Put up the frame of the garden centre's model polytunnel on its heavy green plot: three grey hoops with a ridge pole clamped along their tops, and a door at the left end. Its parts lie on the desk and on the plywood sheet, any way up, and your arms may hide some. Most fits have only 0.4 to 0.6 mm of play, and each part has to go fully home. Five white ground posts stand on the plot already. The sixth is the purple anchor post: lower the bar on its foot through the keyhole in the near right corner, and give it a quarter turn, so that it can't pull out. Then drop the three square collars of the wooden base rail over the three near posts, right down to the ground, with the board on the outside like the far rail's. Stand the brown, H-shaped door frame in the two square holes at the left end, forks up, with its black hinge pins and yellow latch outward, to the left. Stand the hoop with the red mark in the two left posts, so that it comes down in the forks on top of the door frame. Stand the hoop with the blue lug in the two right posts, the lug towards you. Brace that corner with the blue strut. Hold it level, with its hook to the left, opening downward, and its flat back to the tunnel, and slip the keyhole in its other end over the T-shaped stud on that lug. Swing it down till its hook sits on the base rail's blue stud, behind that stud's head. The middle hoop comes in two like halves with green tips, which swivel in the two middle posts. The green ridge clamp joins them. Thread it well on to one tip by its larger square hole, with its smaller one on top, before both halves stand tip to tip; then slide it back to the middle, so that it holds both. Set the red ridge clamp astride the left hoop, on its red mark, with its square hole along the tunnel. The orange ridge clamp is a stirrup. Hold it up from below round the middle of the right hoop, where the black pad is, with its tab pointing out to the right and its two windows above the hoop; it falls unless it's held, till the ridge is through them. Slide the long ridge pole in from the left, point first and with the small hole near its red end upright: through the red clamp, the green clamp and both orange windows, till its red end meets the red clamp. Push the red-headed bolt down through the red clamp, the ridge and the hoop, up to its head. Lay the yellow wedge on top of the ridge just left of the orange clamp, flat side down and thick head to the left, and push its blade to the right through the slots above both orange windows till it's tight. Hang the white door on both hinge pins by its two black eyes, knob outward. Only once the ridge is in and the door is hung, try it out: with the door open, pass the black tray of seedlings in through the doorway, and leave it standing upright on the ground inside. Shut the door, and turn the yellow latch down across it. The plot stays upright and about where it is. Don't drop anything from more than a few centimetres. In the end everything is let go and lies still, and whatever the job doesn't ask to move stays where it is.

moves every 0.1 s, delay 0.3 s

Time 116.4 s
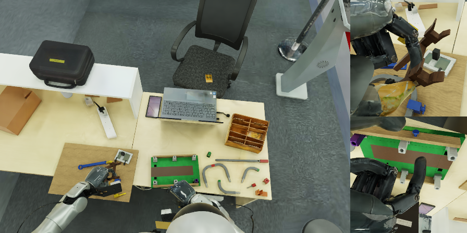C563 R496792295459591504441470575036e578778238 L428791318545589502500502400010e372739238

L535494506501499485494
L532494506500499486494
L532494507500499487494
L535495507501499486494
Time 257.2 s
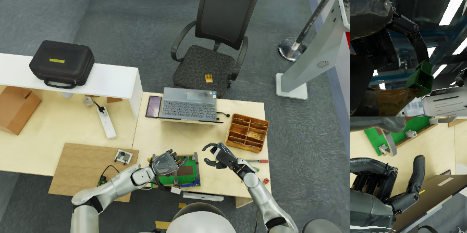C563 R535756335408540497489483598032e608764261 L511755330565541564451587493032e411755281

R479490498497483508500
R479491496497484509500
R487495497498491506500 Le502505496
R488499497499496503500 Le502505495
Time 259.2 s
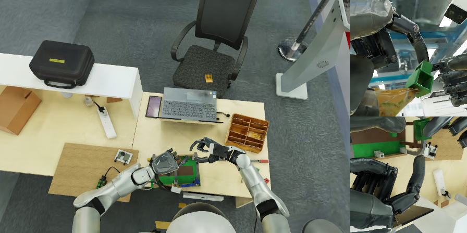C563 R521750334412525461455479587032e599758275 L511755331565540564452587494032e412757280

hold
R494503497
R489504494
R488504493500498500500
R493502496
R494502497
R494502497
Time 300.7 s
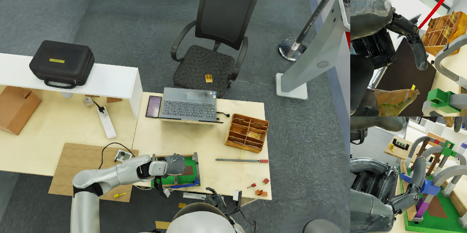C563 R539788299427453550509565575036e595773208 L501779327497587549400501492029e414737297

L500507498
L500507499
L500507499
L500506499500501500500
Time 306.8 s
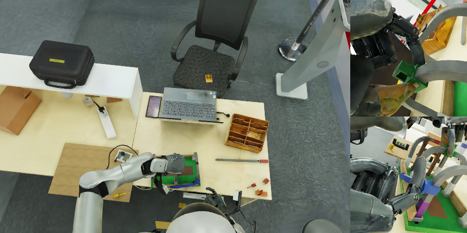C563 R539788299427453550509565575036e595773208 L502792332499588548400500498017e419740297

hold
hold
hold
hold
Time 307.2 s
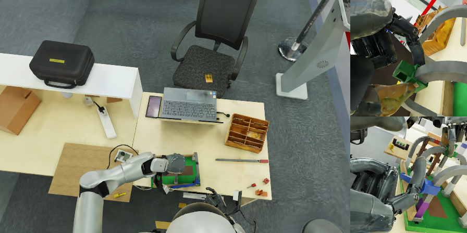C563 R539788299427453550509565575036e595773208 L502792332499588548400500498017e419740297

L500500500
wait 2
L500500502
L500500503
L500500504
L500500500
hold
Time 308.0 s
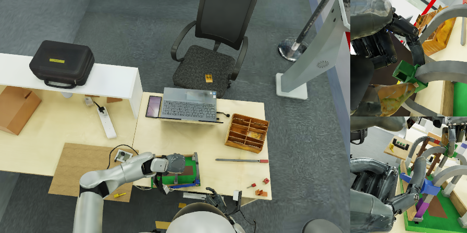C563 R539788299427453550509565575036e595773208 L502792332499588548400500498017e419740297

hold
hold
hold
L501499500
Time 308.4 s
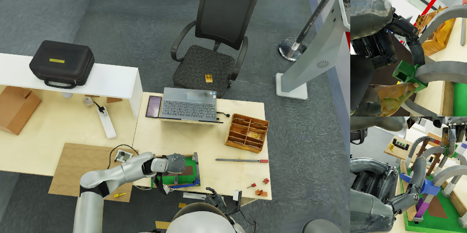C563 R539788299427453550509565575036e595773208 L502792332499588548400500498017e419740297

hold
hold
hold
L501499501
L501499503
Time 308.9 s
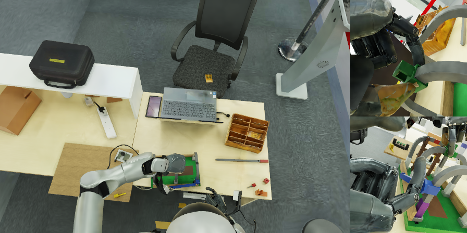C563 R539788299427453550509565575036e595773208 L502792332499588548400500498017e419740297

L500499504
L499497506500501499490
L500500500500500500490
L500500500500500500490
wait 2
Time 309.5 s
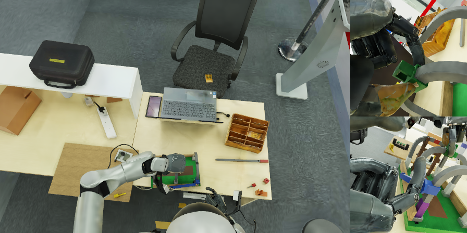C563 R539788299427453550509565575036e595773208 L502792332500588547400500499017e420740297

hold
hold
L499500500
L498500500500499500490
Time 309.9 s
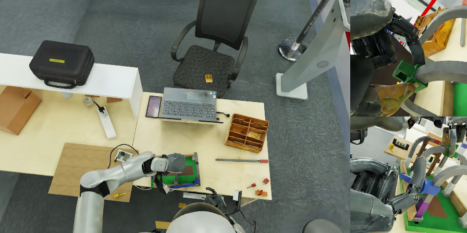C563 R539788299427453550509565575036e595773208 L503792332500588547400500499017e420740297

L497500500
L496500499500498500490
L497500499
L497500499499498500490
L498500499
hold
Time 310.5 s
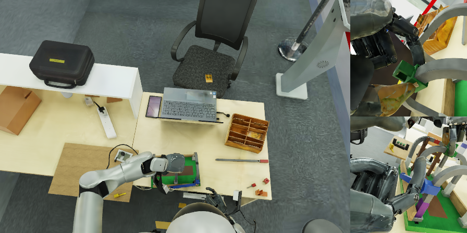C563 R539788299427453550509565575036e595773208 L501792332499588548400500498017e419740297

hold
hold
hold
L500501500
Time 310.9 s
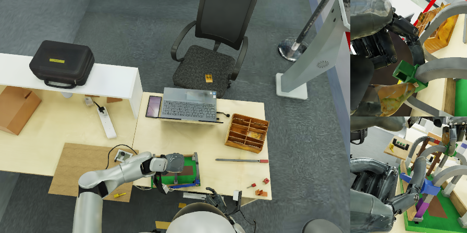C563 R539788299427453550509565575036e595773208 L501792332498588547400500496017e418740296

L500501501
L500501502501500500490
L501500502
L501500503
L501500503
L501500503502501500490
L501500504
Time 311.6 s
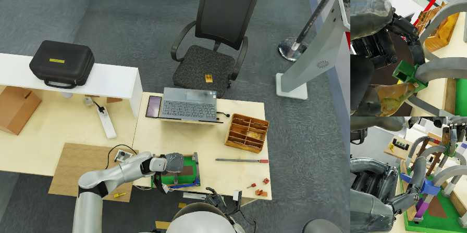C563 R539788299427453550509565575036e595773208 L501792333498588548400500495017e418740296

L500500503
hold
hold
hold
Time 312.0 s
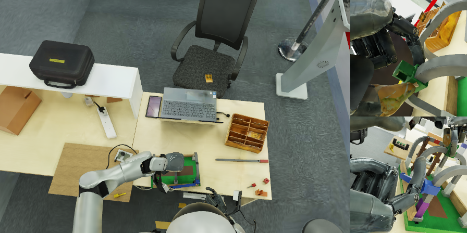C563 R539788299427453550509565575036e595773208 L501792334499587549400501496017e418740297

L500499502
L501499502
hold
hold
hold
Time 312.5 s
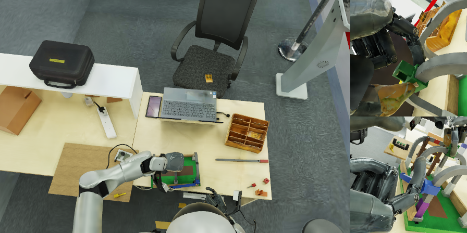C563 R539788299427453550509565575036e595773208 L501792334498587549400500496017e419740297

hold
L501500500500500500522
L500500500500500500522
L500500500500500500514
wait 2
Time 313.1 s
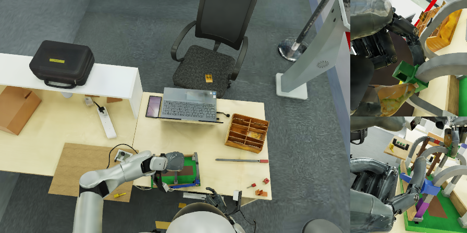C563 R539788299427453550509565575036e595773208 L501792335498587549400500496023e419740297

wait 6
R503495507503496494496 L500488493
R505490514506491488500 L500476487
R507486517509490485500 L495472486498497497508
R507486517509491485500 L488474486496494496508
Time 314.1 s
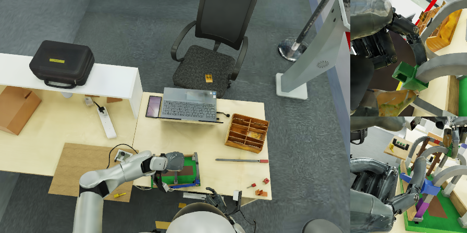C563 R539788299426454548509565576036e596773209 L501792334498587549400500496030e418740297

R506486517508490485500 L479483486493491494505
R506486517508490485500 L475489487490490491500
R506486518509491485500 L471494487488488491500
R505487517509491486500 L471494488488488491500
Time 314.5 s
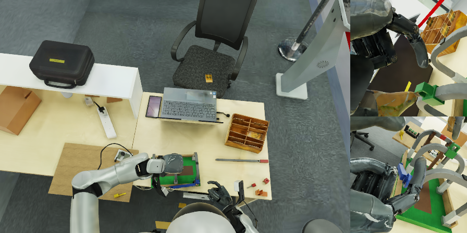C563 R541783305412466532510554583036e604773217 L499781328500589545401505491035e412738295

R505489518510492485500 L471494487489488491500
R505492519510493484500 L471493487489488492500
R504495519510495484500 L471494486488489492500
R504497519511497485500 L471494487488489491500
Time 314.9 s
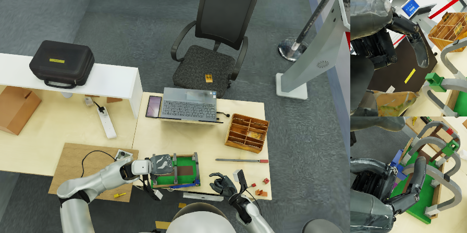C563 R543778312403483517509541591036e612771228 L489776322508595531405517474035e399740288

R503499519511497485500 L472494486489488491500
R503500519511497485500 L471494486489488492500
R504500519511498484500 L471494485488489492500
R505501520511498484500 L471494486488488492500
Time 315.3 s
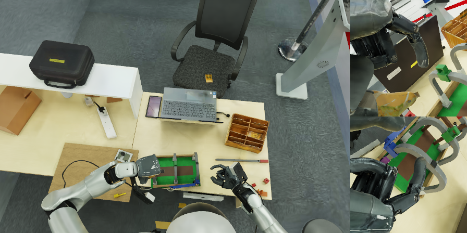C563 R545777320401504509510525596036e616768237 L479771317518597518413524457035e388741277

R508502520510499484500 L472494486488488492500
R511503520510501484500 L472494486489489492500
R515505520509503483500 L472494486489489492500
R517507521508504483500 L471494485488488492500
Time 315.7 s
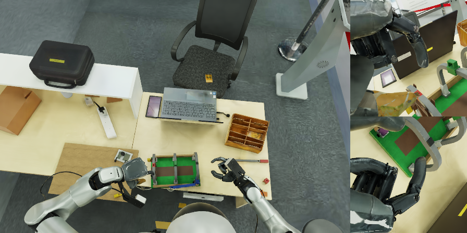C563 R547777328404526508510506599036e617766245 L469767312530595506425527439035e378737266

R518507521508504483500 L471494485488488492500
R519507520507505483500 L471495485488489493500
R521507519506506483500 L471495485488489493500
R523507518506506483500 L472494485488489492500
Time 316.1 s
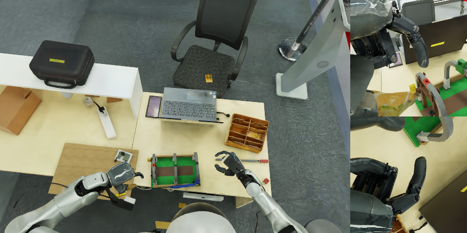C563 R552780336414547517514490599036e618763250 L459762306544590498441527424035e369728255

R527507516503508484500 L482498490493494497500
R530507514501510484500 L492503495497498501500
R532506513501510484500 L499501499
R532506512500510484500
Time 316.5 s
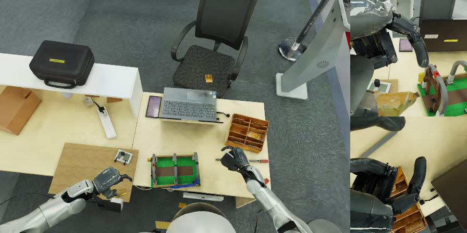C563 R561783344430565529518478596036e619761254 L449758301555583492456521413035e364714247

R533506511500511484500
R533506510500511485500e499501500
R534508504498512487500e499503496
R533510497496513489500
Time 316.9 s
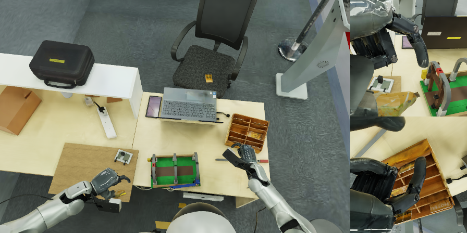C563 R575786349453579538527472592036e621759255 L448759301555583491456520412035e364712247

R521507496497508493500
R520510492497509496500
R529510492496512492500
R521510492496510496500e470520487
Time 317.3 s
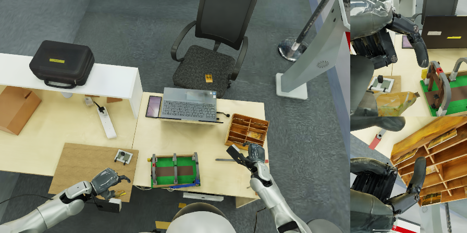C563 R588789351476587542535467588036e618762253 L448759301555583491457519412035e364712247

R520509492496509496500
R528509491496512493500
R522508492497510495500e477510495
R517512486494508499500
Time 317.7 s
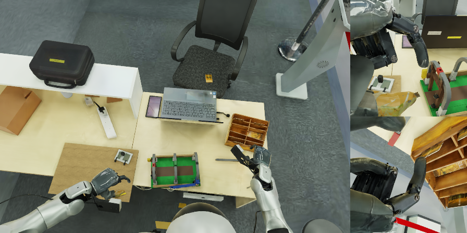C563 R598792348490591540544468584036e607770248 L448759301555583491457519412035e364712247

R520515479491509500500
R520513479491509500500
R517514478491508502500
R518515475491509503500
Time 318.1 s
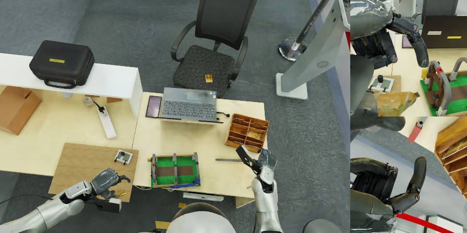C563 R608795344501594534554471579036e599774245 L448759301555583491457519412035e364712247

R518515476491508502500e482505495
R517515476490508503500
R517514475490509503500
R516513477492508502500
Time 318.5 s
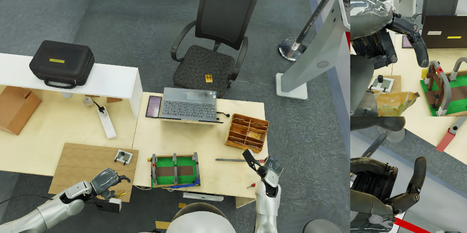C563 R616801334503598521564482575036e593776243 L448759301555583491457519412035e364712247

R509508487495504502500
R506510491496503501500
R506513492497503500500e485501504
R505513492497503501500e482501505
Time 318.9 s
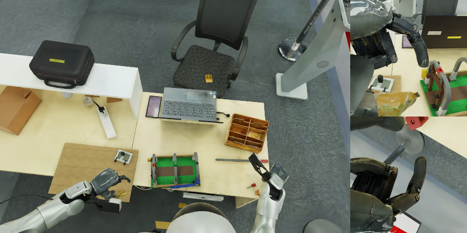C563 R622806326501600508572493569036e588777242 L448759301555583491457519412035e364712247

R502511495498502502500
R503508496499501501500
R503507496499501500500
R504507496498502500500e494500503
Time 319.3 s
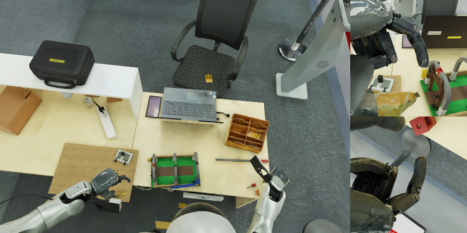C563 R625811322501600503574497567036e584777243 L448759301555583491457519412035e364712247

R503506496e493500503
R500504498
R502505497499501500500
R503505497
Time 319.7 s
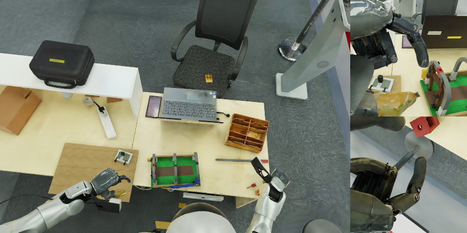C563 R626814321501600501576499566036e583777243 L448759301555583491457519412035e364712247

R502503498
R501501499
hold
hold
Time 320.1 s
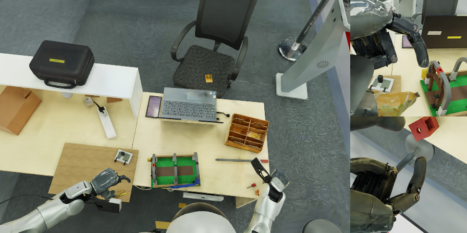C563 R626815320500600501576500565036e583777244 L448759301555583491457519412035e364712247

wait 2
R499508498
R498513497499499500500
R497514497
R499507499
R499506500
R499506500
